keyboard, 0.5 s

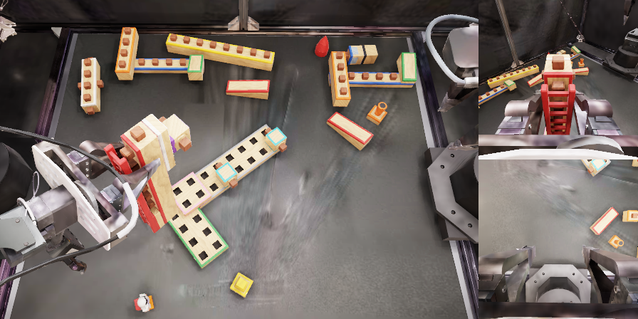R 283 438 248, -32 95 0, 0 0 100, 54. L -121 446 208, 65 38 66, 72 -2 -70, 31. Camera 729, 0 91 41, 100 0 0

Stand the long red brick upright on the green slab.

R> x1 L> a5 f29 s4 i2 e4 l2 x31
